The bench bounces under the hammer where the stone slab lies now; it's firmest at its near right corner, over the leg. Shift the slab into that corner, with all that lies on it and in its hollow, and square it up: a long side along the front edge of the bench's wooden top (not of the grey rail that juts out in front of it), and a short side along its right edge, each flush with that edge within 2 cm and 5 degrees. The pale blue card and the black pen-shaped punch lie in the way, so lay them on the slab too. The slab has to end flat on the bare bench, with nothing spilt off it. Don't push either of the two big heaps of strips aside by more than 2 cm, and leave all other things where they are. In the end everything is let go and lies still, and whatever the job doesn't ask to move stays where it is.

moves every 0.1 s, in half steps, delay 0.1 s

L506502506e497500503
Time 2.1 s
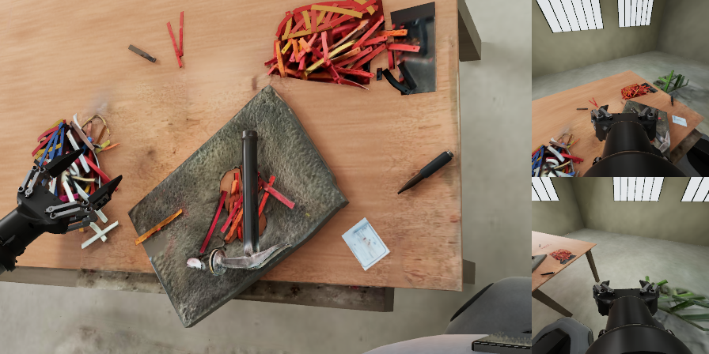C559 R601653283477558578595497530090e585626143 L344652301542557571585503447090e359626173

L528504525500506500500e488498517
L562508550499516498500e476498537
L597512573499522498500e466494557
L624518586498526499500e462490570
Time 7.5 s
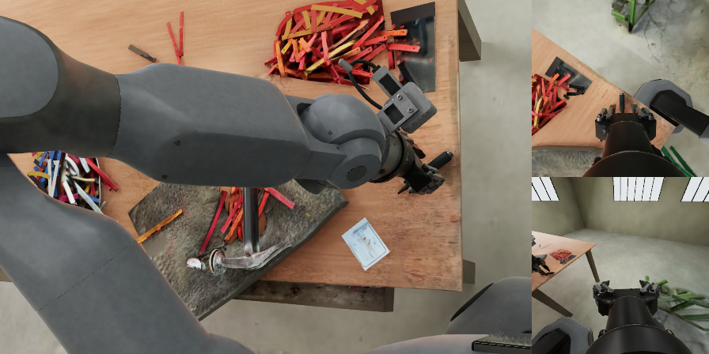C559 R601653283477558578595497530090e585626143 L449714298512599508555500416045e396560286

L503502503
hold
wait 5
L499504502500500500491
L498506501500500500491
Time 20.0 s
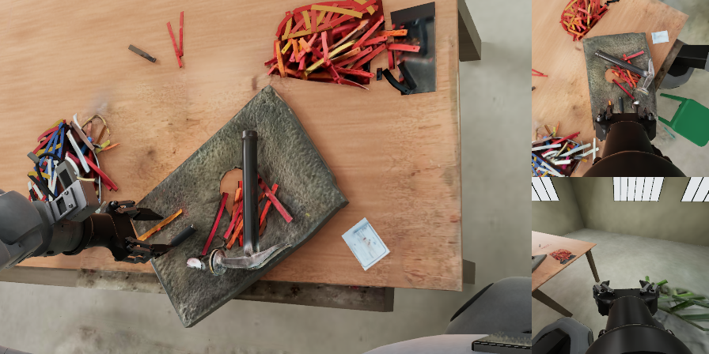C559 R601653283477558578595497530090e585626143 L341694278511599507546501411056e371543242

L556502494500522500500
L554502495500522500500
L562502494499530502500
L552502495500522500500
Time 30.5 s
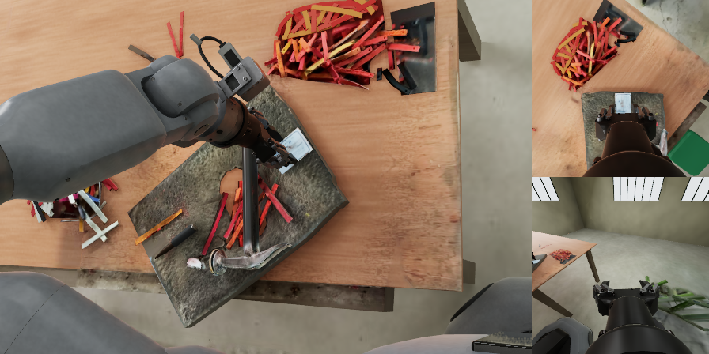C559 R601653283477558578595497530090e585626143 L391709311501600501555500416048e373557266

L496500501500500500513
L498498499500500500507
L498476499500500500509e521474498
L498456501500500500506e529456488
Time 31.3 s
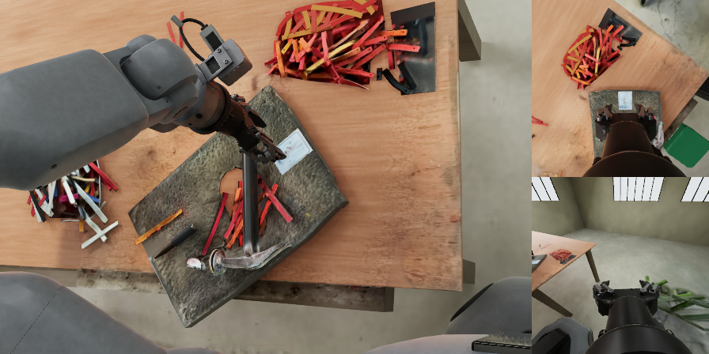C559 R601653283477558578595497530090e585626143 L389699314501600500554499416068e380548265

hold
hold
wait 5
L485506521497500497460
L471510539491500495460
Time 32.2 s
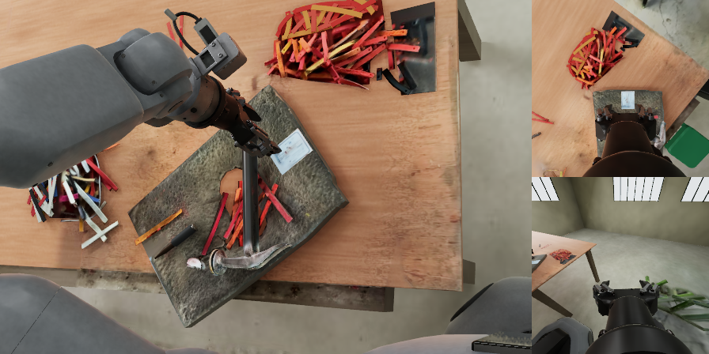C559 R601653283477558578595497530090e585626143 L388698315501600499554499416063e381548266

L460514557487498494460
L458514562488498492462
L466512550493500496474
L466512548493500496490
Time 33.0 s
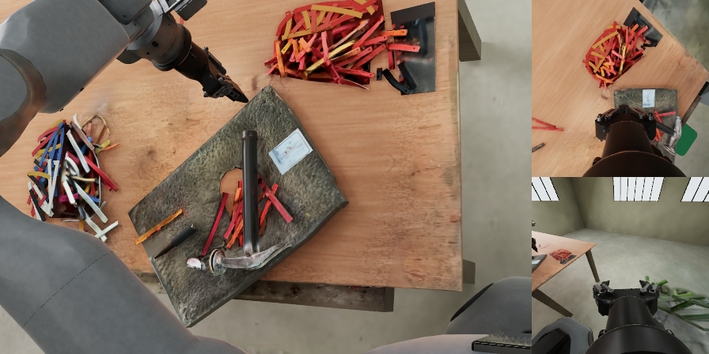C559 R601653283477558578595497530090e585626143 L375702333511598483553480418000e383566282

L471526541493498496500
L482540526
L494556513
L502556494
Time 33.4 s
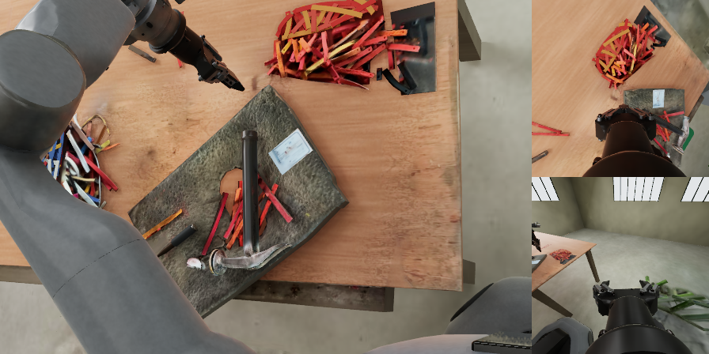C559 R601653283477558578595497530090e585626143 L371709340514597479553475419000e385578289

L510538486
L518516481
L521508473498502499500
L524500476498506499500
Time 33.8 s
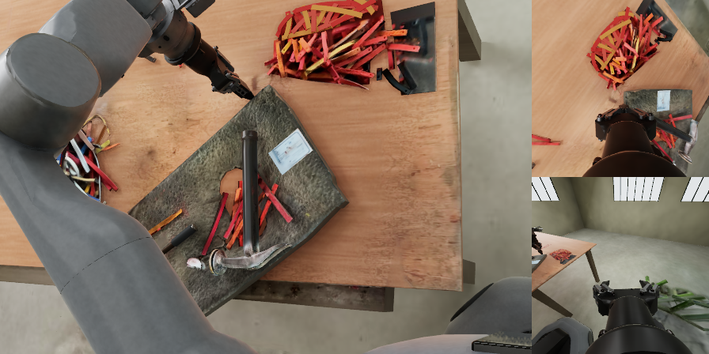C559 R601653283477558578595497530090e585626143 L372715338514597479553475419000e385581290

L528500475499508498500
L537502469497508497500
L538504465495508496500
L538504464495508496500
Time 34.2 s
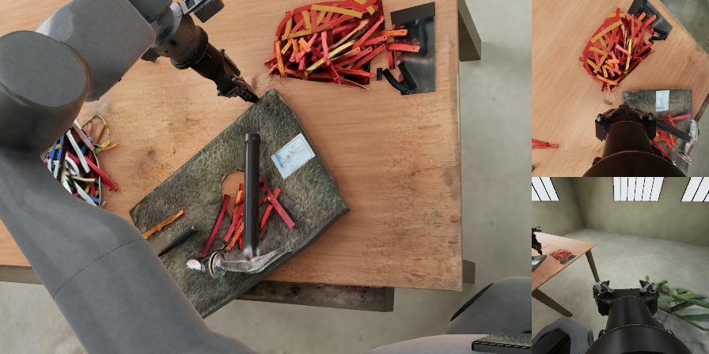C559 R601653283477558578595497530090e585626143 L375714336512597480550477416000e385578289

L536506465497508497500
L536506463497508497500
L537504461495510496500
L538504459495510496500
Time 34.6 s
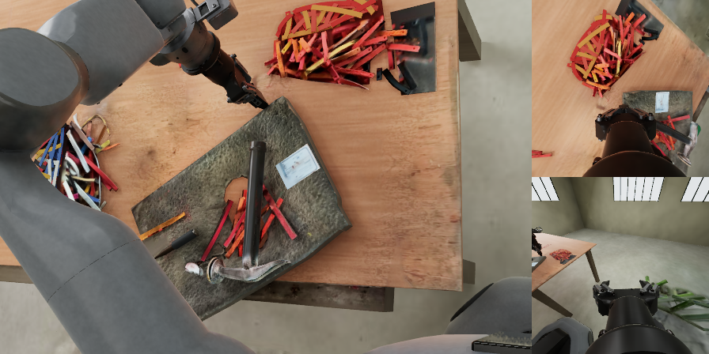C559 R601653283477558578595497530090e585626143 L380714331510597480544477413000e386574288

L534504462495508496500
L535504460495508496500
L535506460497508497500
L526504468497506497500
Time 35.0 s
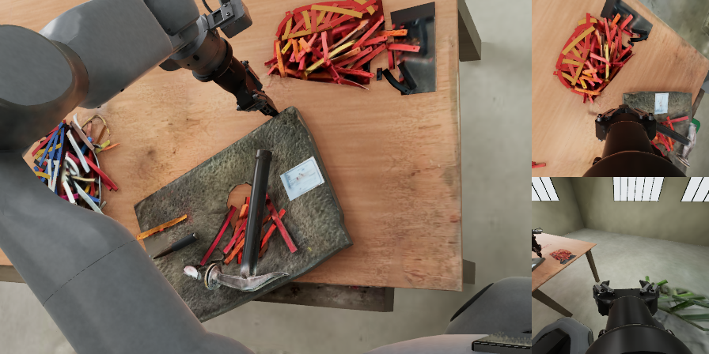C559 R601653283477558578595497530090e585626143 L385714327509597479539477411000e387571287

L516502476495502496500
L502498499
L495494515
L493456523507500504514
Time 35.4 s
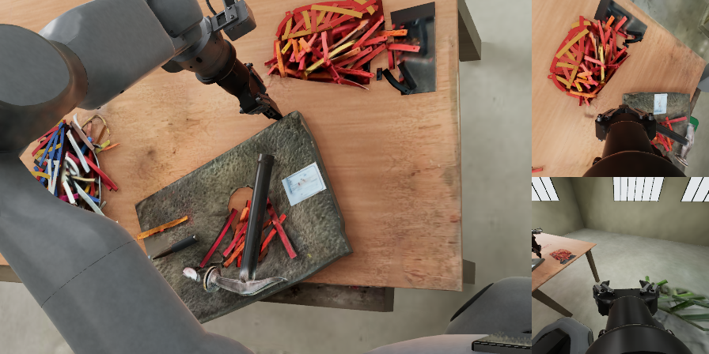C559 R601653283477558578595497530090e585626143 L386714326510597477537475411000e387568286

L492416525519500508510
L480424498516500503518
L460458465507500498511
L449476449503498497507
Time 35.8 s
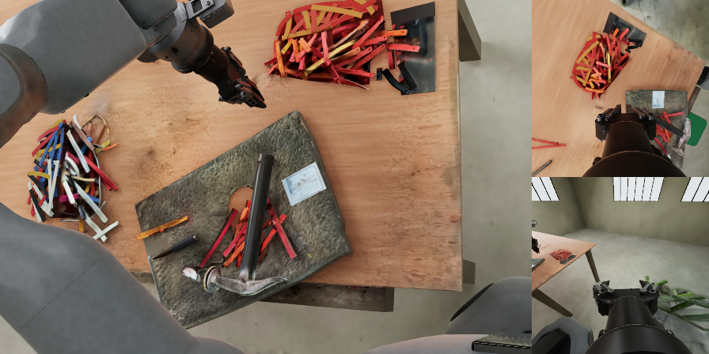C559 R601653283477558578595497530090e585626143 L382701328507599486537484409016e386559279

L471484472
L469492472502500499510
L455496461505502497510
L443498453505498497507e454494446
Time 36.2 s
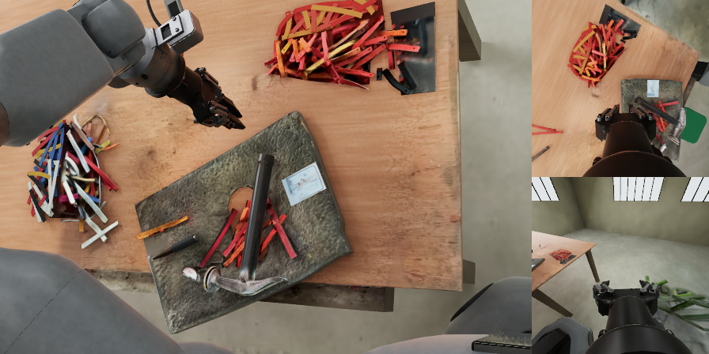C559 R601653283477558578595497530090e585626143 L374698321508599488537486408026e380555271

L466498469e469498465
L469500472503498497511
L457498464505500497511
L444502452505498497507
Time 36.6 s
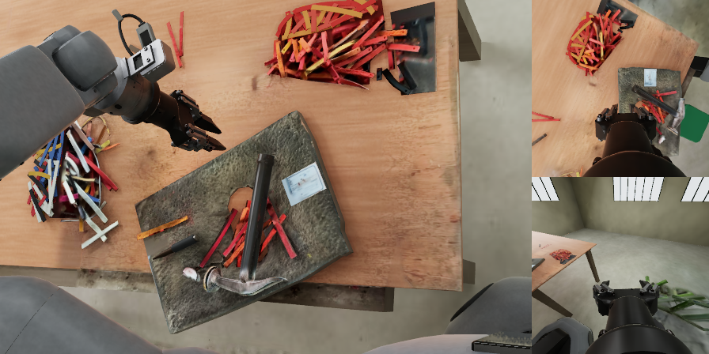C559 R601653283477558578595497530090e585626143 L366697315509599491537488408033e374554264

L465500471
L465500471502500499510
L455498463505500497510
L443502453505498497507
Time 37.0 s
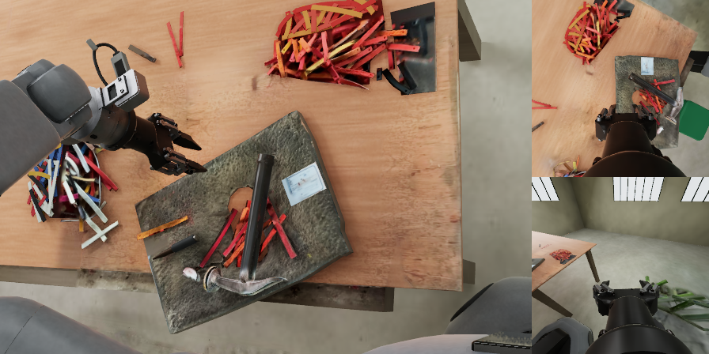C559 R601653283477558578595497530090e585626143 L356697308510599494537490408043e369553257

L465502471
L464500472502498499511
L452498466505500497510
L441500455505498497507
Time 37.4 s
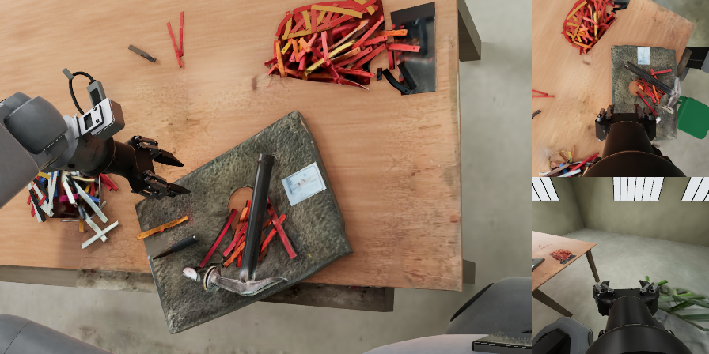C559 R601653283477558578595497530090e585626143 L348697301512599496537492408053e366553251

L463500472
L462498474504498499511
L452498466507500498510
L439500454504498499507
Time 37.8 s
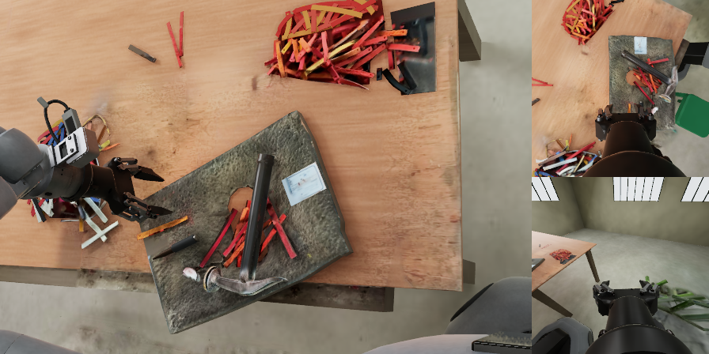C559 R601653283477558578595497530090e585626143 L337697293514599500538495407066e363554245

L461500471
L462500474504500499511
L452498466505500497510
L443500455504498499507
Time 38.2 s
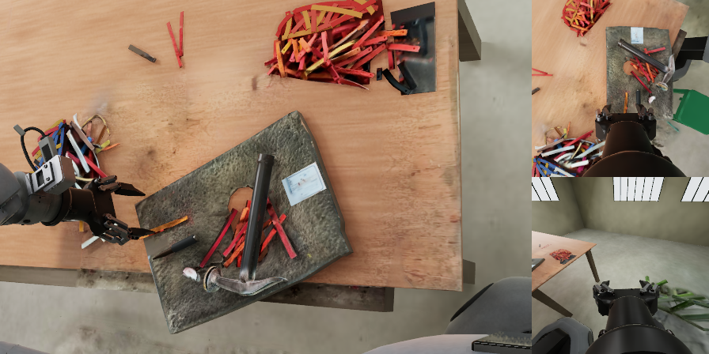C559 R601653283477558578595497530090e585626143 L329697287514599502537497407073e361554242

L458500473
L469500478502498499510
L470500481502500499510e484512476
L471500479502500499507e485512473
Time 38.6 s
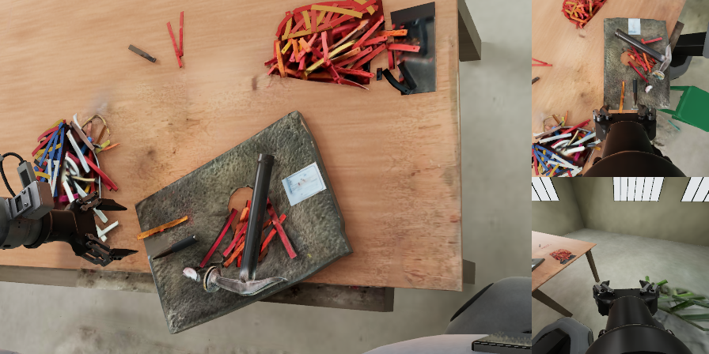C559 R601653283477558578595497530090e585626143 L319697280515599505538498407085e359556239

L479500487
L483500488
L486500490
L490500491e490508478
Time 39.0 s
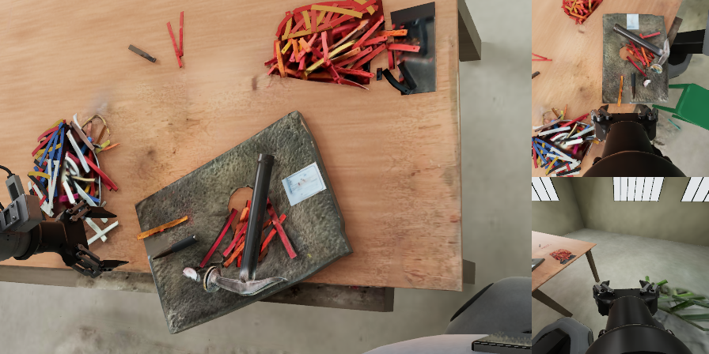C559 R601653283477558578595497530090e585626143 L315697277516599506538499407089e357558236

L490500493502500499500e489508474
L492500498
L490500493
L491500495
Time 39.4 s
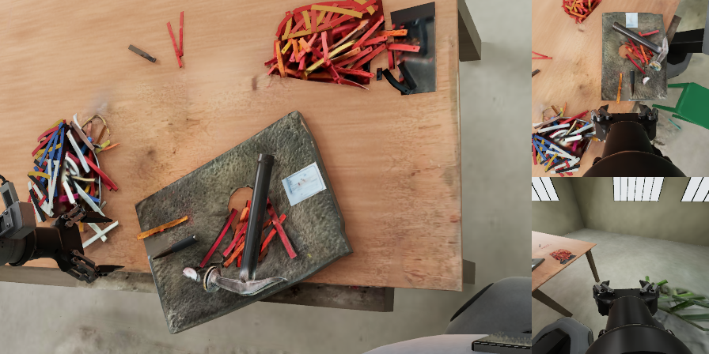C559 R601653283477558578595497530090e585626143 L313696275516598506538500407089e355560232

L494502498e494506486
Le494504486
hold
hold
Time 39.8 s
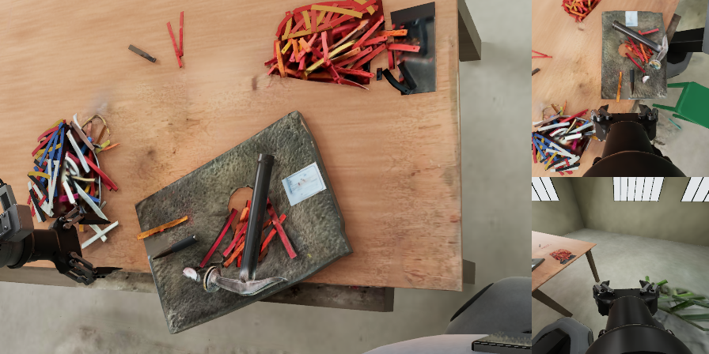C559 R601653283477558578595497530090e585626143 L312696274516598507538500407089e354560231

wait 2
L496524507
L490546514500502500500
L489558515500504500500
L485556516
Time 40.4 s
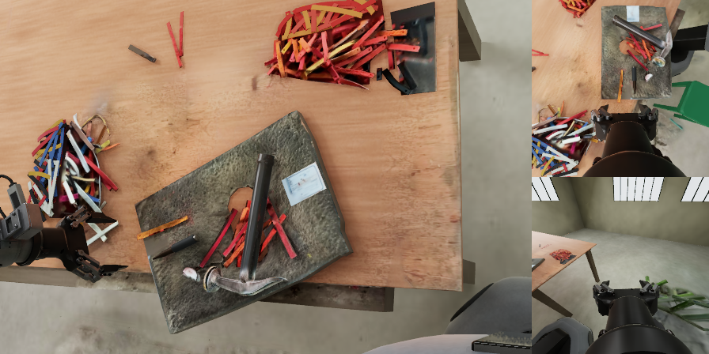C559 R601653283477558578595497530090e585626143 L311703276517598506537500407089e352566231

L492558512
L500562506e478556489
L512542508e486536490
L521520515
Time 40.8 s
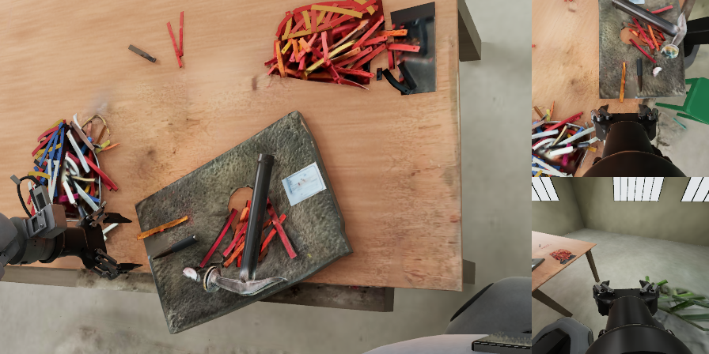C559 R601653283477558578595497530090e585626143 L310715277516599506536499407089e348576230

L526502518502506499500
L535500517501508496500
L537496524504508493500
L543496532506508487500
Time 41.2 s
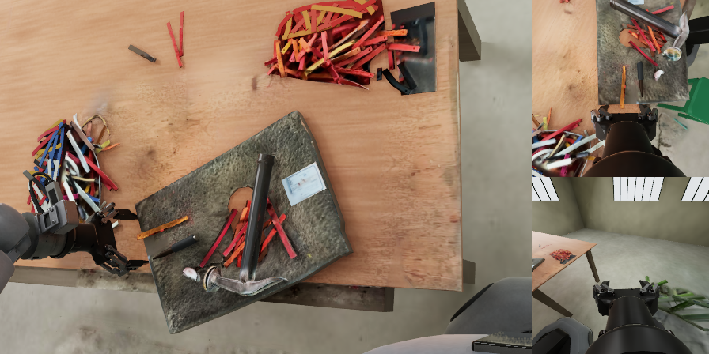C559 R601653283477558578595497530090e585626143 L313716278516599505534499406089e347578229

L551498539508510481500
L551500539508508481500
L548500535507508483500
L549498538508508481500
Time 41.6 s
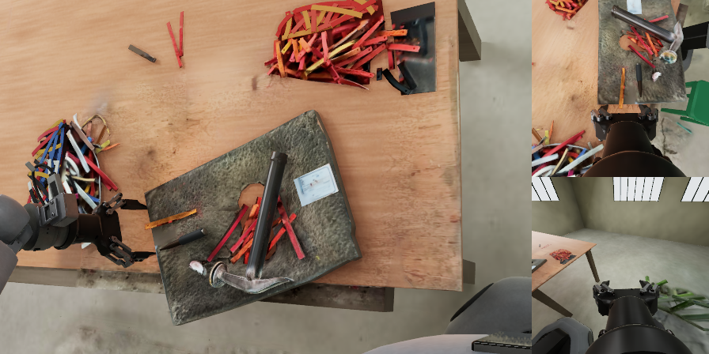C559 R601653283477558578595497530090e585626143 L318716283524597506529499404090e346581229

L551498539508508481500
L549498538509508484500
L551498539508508486500
L554498537506508487500
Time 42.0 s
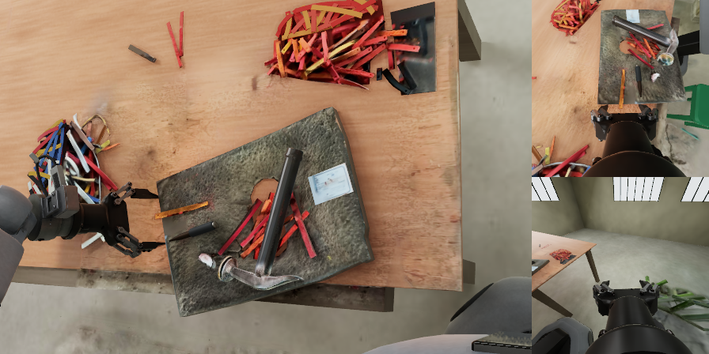C559 R601653283477558578595497530090e585626143 L325715287533594507523499403090e345587228

L557498538506510487500
L557498538506510487500
L560496537506510487500
L558496536504510487500
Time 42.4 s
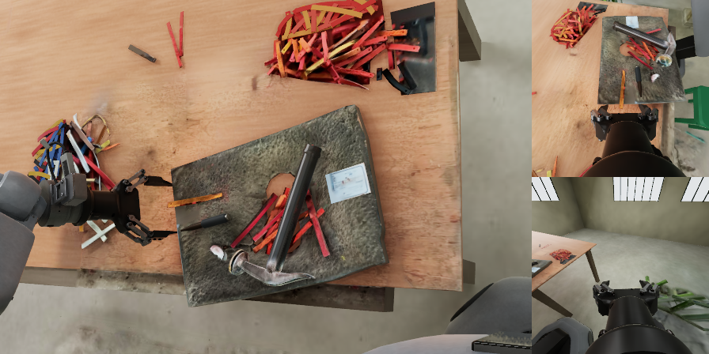C559 R601653283477558578595497530090e585626143 L332715292539592506517499401090e344593227

L544496526503506490500
L541498525504504493500
L537498522503506497500
L544496526506506495500
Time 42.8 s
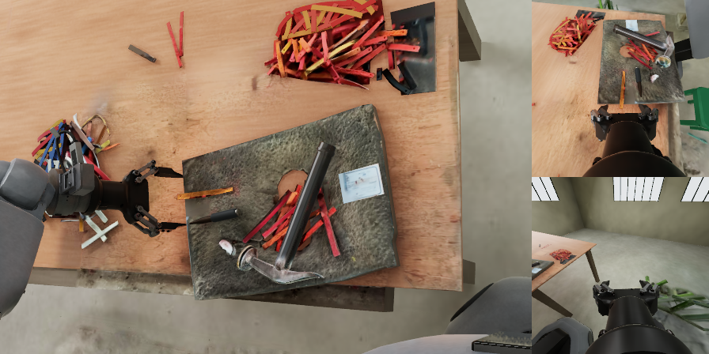C559 R601653283477558578595497530090e585626143 L337715295541591504513498401090e343597226

L544496522504504493500
L538498518504504493500
L533498516504504495500
L533498516504504495500
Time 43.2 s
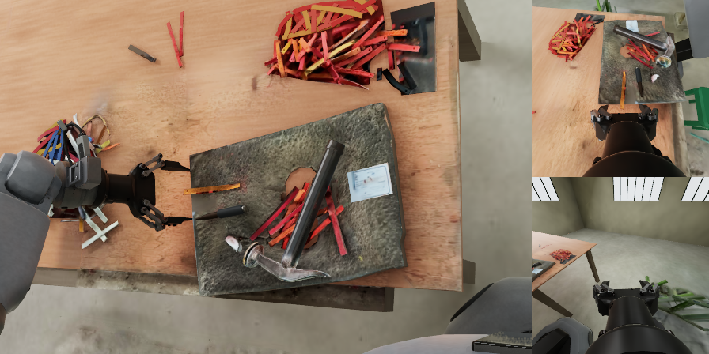C559 R601653283477558578595497530090e585626143 L341715298542591504510499401090e343599226

L535498515502504494500
L535498515502504494500
L535498515504504495500
L530498511504502495500
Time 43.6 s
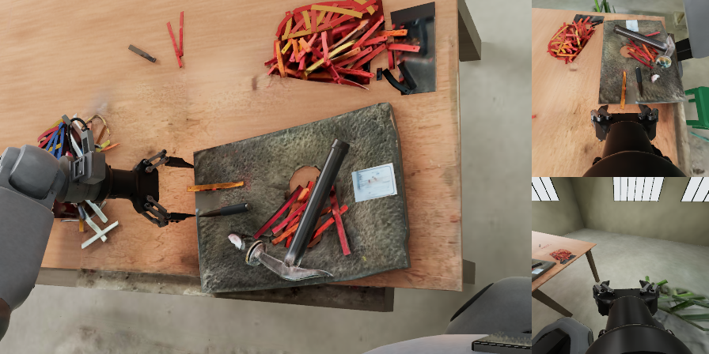C559 R601653283477558578595497530090e585626143 L343715299542591503509499400090e343600225

L525498508502502494500
L521498506
L521498506
L519500506
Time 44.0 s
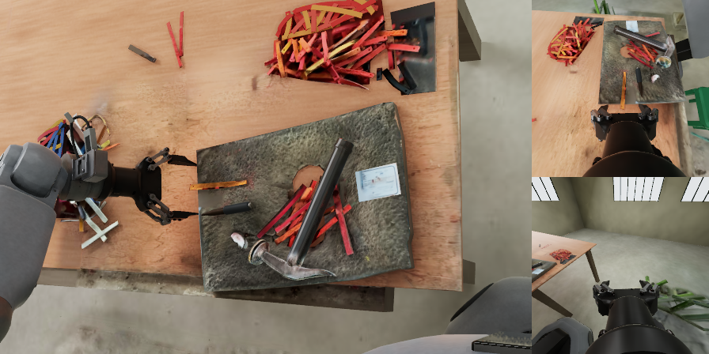C559 R601653283477558578595497530090e585626143 L344715300542591503508499400090e343601225

L519500506
L519500506
L519500506
L519500506
L519500506
L519500506
L519500506
L519500506
L530500511503504497500
L540500514503506497500
L555498519502508494500
L564498522502510492500
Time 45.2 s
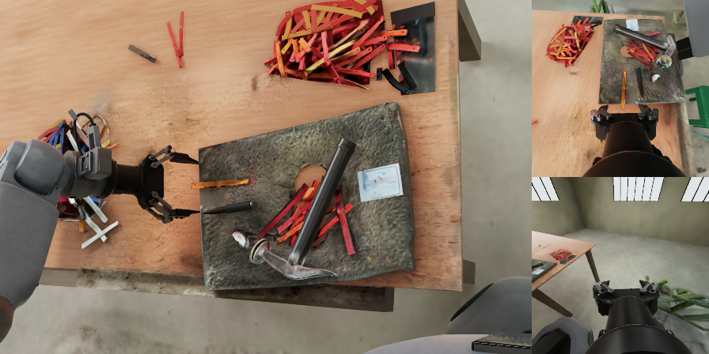C559 R601653283477558578595497530090e585626143 L346715301541591502506499400090e343602225

L572498524502510492500
L570496523502510494500
L570496523504510493500
L570496523504512493500
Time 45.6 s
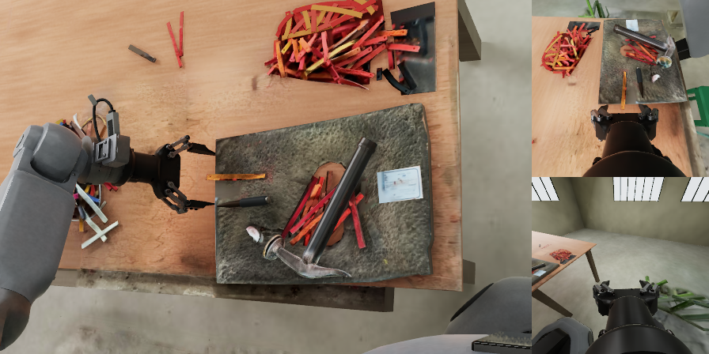C559 R601653283477558578595497530090e585626143 L355715304542591499501499400090e343607225

L567496520502510494500
L567496520502510494500
L550494515504506495500
L533494508504504493500
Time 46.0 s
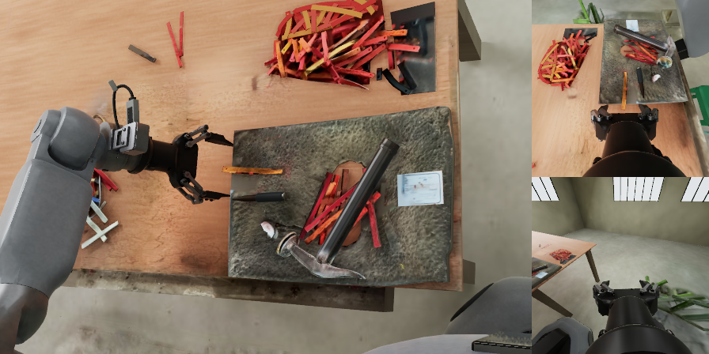C559 R601653283477558578595497530090e585626143 L363715307542591497495499400090e344613226

L499492504
L478490504
L465458506
L462424509
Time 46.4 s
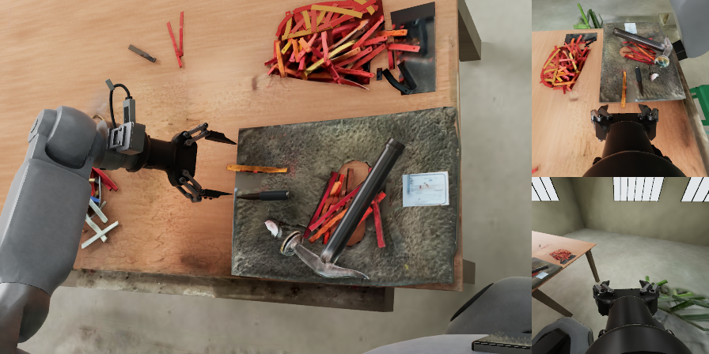C559 R601653283477558578595497530090e585626143 L362713307545589497493500400090e344612226

L467396511
L479386506
L491430503
L499480504
